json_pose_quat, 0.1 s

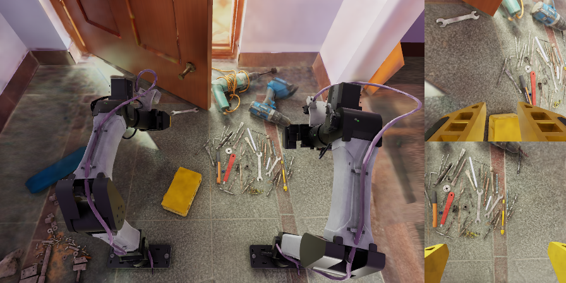R 273 -271 301, 44 1 -90, 1 -100 -1, 94. L 391 164 221, 43 -52 -74, -26 -86 45, 31. Camera -93 8 873, 53 -1 -85, 0 -100 2
{"right": {"position": [0.273, -0.271, 0.301], "rotation": [0.005, -0.974, -0.006, -0.224], "gripper": 0.094}, "left": {"position": [0.391, 0.164, 0.221], "rotation": [0.259, 0.930, -0.069, 0.252], "gripper": 0.031}}

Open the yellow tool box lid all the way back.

{"left": {"position": [0.328, 0.167, 0.157], "rotation": [0.391, 0.907, -0.097, 0.121], "gripper": 0.040}}
